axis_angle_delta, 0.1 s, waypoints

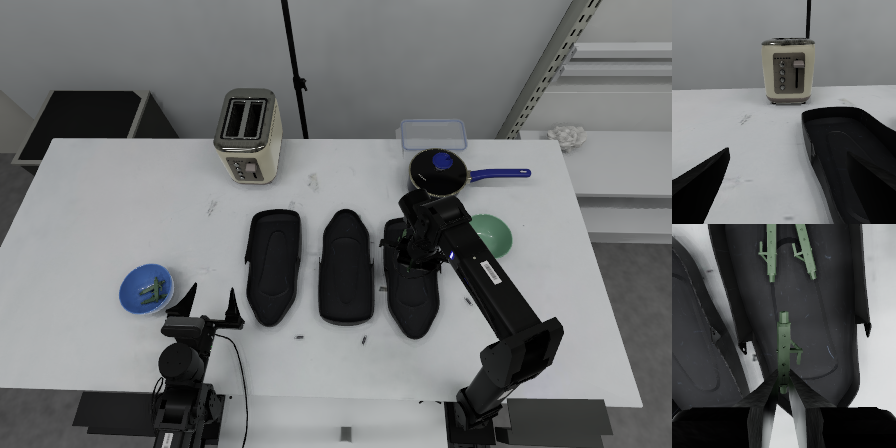R 311 -169 110, -2 9 -100, -24 -97 -8, 9. L 244 290 115, 99 -5 -11, -5 -100 1, 88. Camera 22 -22 914, 44 3 -90, 1 -100 -3

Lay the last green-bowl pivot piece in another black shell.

right position: -1.8 3.2 0.1; rotation: -0.80 -0.07 0.60 2.6; gripper: 0.0
